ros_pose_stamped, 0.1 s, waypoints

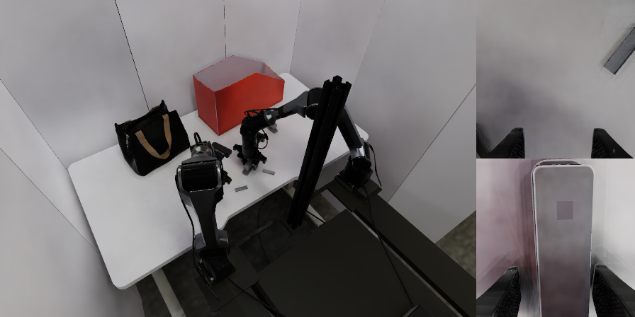R 280 -25 14, -3 -4 -100, -92 -39 4, 44. L 241 151 87, 8 -23 -97, -93 -37 1, 39. Camera -331 437 992, 53 -35 -78, -55 -84 0
right_pose: {position: {x: 0.2795, y: -0.0249, z: 0.0137}, orientation: {x: 0.835, y: -0.550, z: -0.002, w: 0.023}}
right_gripper: {position: 0.0443}
left_pose: {position: {x: 0.2409, y: 0.1514, z: 0.0872}, orientation: {x: 0.822, y: -0.556, z: 0.099, w: 0.072}}
left_gripper: {position: 0.0393}

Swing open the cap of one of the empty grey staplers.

right_pose: {position: {x: 0.2787, y: -0.0224, z: 0.0159}, orientation: {x: 0.836, y: -0.548, z: -0.004, w: 0.014}}
right_gripper: {position: 0.0442}
left_pose: {position: {x: 0.2408, y: 0.1511, z: 0.0871}, orientation: {x: 0.822, y: -0.555, z: 0.101, w: 0.073}}
left_gripper: {position: 0.0402}
